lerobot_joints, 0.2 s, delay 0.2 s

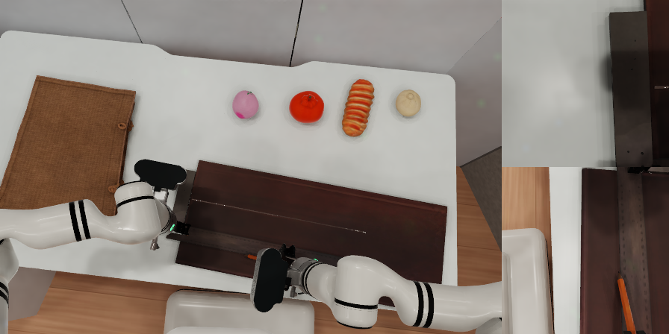R joints 39 91 28 121 -142 71 4, 196 -67 77, 12 26 -96, 99 -7 10, 7. L joints -42 -93 -35 -91 -54 73 118, 250 171 22, 0 1 -100, -9 -100 -1, 32. Camera 177 -14 971, 24 3 -97, 11 -99 0
{"right_j1.pos": 39.2, "right_j2.pos": 90.7, "right_j3.pos": 28.5, "right_j4.pos": 120.8, "right_j5.pos": -142.1, "right_j6.pos": 71.3, "right_j7.pos": 4.3, "right_grip.pos": 11, "left_j1.pos": -42.3, "left_j2.pos": -92.7, "left_j3.pos": -34.5, "left_j4.pos": -90.9, "left_j5.pos": -54.1, "left_j6.pos": 72.7, "left_j7.pos": 117.6, "left_grip.pos": 52}

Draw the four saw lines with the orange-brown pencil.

{"right_j1.pos": 30.7, "right_j2.pos": 76.1, "right_j3.pos": 27.8, "right_j4.pos": 125.0, "right_j5.pos": -140.3, "right_j6.pos": 61.1, "right_j7.pos": -3.1, "right_grip.pos": 0, "left_j1.pos": -42.3, "left_j2.pos": -92.7, "left_j3.pos": -34.5, "left_j4.pos": -90.9, "left_j5.pos": -54.1, "left_j6.pos": 72.7, "left_j7.pos": 117.6, "left_grip.pos": 0}
